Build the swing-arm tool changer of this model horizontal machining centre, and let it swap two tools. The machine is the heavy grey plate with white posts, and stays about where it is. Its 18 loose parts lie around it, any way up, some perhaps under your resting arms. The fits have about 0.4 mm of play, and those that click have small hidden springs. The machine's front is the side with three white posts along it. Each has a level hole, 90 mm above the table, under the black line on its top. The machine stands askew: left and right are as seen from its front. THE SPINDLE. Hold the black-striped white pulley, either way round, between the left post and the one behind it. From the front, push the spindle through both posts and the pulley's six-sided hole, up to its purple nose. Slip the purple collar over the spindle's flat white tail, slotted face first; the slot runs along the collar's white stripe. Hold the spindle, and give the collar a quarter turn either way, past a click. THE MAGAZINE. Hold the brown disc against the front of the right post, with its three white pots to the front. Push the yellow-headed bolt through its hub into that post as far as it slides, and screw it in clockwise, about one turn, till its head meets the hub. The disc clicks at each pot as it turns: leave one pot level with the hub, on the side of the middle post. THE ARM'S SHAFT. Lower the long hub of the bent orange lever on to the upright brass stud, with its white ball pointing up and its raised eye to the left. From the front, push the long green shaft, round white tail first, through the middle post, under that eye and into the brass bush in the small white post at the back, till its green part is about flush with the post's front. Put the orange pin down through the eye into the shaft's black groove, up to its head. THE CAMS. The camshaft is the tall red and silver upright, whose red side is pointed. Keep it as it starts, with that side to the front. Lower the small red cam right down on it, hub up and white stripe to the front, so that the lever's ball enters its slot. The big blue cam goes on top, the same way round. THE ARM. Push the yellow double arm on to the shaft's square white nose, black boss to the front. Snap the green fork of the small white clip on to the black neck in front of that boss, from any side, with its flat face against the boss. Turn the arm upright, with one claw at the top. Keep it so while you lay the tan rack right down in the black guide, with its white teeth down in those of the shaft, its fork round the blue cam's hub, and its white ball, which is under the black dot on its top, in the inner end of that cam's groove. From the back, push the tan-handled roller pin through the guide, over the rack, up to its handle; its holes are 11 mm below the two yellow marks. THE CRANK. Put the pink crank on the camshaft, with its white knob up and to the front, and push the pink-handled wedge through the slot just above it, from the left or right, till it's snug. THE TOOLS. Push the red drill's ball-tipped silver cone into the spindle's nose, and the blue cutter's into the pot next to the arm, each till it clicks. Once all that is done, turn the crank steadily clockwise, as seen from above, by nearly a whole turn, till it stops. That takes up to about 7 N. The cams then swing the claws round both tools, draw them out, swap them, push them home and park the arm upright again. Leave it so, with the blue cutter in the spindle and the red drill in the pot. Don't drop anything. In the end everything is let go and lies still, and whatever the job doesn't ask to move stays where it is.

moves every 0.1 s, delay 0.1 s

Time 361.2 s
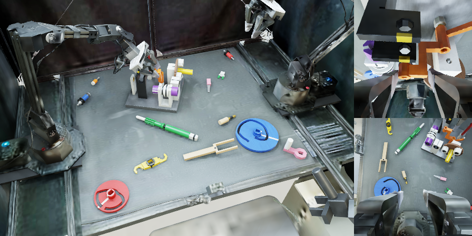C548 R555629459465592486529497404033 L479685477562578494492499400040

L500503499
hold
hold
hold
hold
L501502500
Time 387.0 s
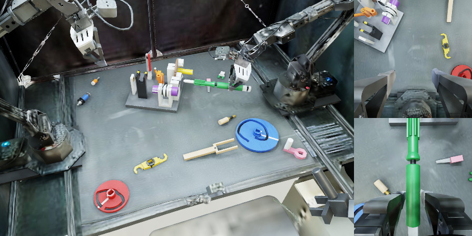C548 R547690462465594503483497402023 L444629427537592510471502596050

R496512503
R494511504
R496508503
R495506503
R494505502
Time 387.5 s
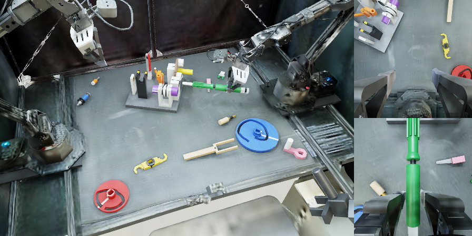C548 R546693463466594503484497401024 L444629427537592510471502596050

R494504502
R493502501
R493500500
R494500500
R494499499
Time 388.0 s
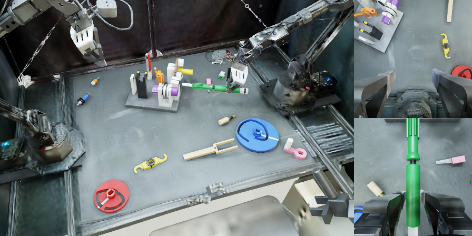C548 R546694464467594504484498401024 L444629427537592510471502596050

R494499500
R495500500
R495500500
R495500500
R495500500
R495500500
R496499499
R497499499
hold
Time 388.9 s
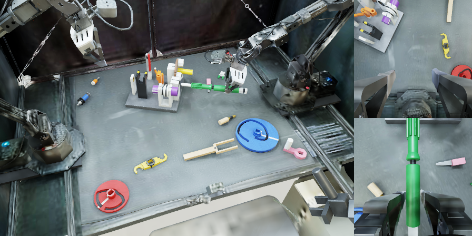C548 R545694464467594504484498401024 L444629427537592510471502596050

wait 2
R498500500
R497500500500499501490
R497499501
R497499501
hold
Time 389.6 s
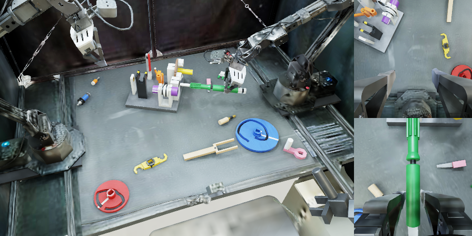C548 R543694464466594504485498401024 L444629427537592510471502596050

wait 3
R499500501
R497500501
R496500501
R496500501
R496500501
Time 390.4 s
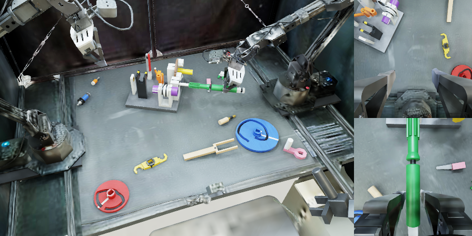C548 R542694464466594504485498401024 L444629427537592510471502596050

R496500501
R498500500
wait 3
R498500500
R496500500
R495500500
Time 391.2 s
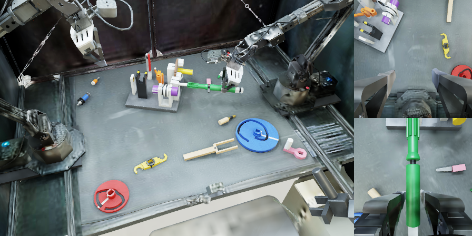C548 R541694465466594504485498401024 L444629427537592510471502596050

R495500501
R495500502
R495499502
R494499501
R495499501
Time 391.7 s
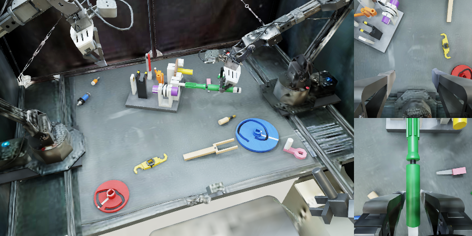C548 R538694465466594504485498401024 L444629427537592510471502596050

R497500501
R498499501
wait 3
R498500501
R495500501
R494500501
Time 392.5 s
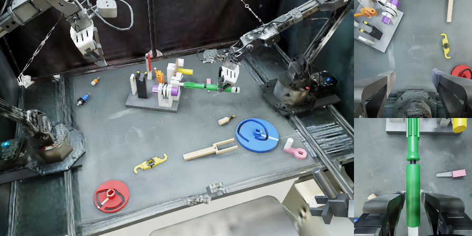C548 R537694465466594504485498401024 L444629427537592510471502596050

R494500501
R494499501
R494500501
R494500500
R494500501
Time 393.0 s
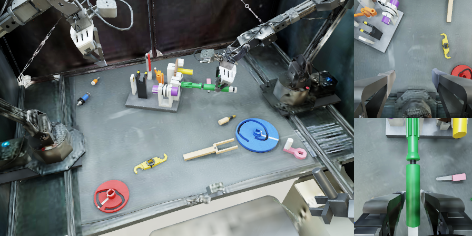C548 R534694466466594504485498401024 L444629427537592510471502596050

R493499501
R494500501
R496500500
R498499500
hold
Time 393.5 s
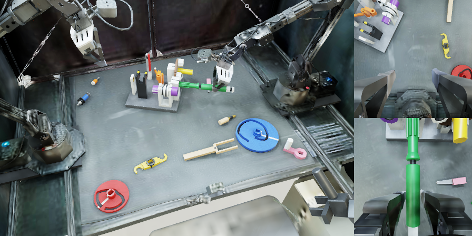C548 R532694466466594504485498401023 L444629427537592510471502596050

hold
R499499500
R498499500
R498500500
R498500500
R498499500
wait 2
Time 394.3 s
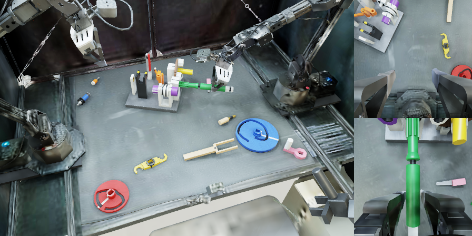C548 R531694466466594504485498401023 L444629427537592510471502596050

hold
R499499499
R498499499
R498500500
R497500500
R498499499
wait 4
R497500500
R495500500
R494500501
